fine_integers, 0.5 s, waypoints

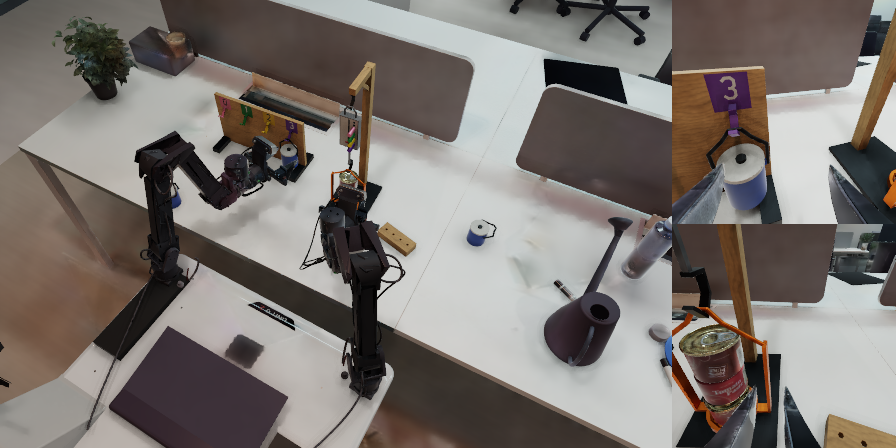R 401 -68 126, 98 9 -19, 9 -100 1, 20. L 438 200 138, 97 -22 -9, -22 -97 0, 74. Camera -399 -448 1189, 53 30 -80, 49 -87 0
40060,-6829,12617,-23861,-1208,-19666,1992,43769,20021,13760,22026,-2474,20045,7392

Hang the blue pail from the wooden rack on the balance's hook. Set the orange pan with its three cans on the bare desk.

40060,-6835,12599,-23892,-1222,-19652,1997,43712,21825,11915,22964,-600,20917,7368
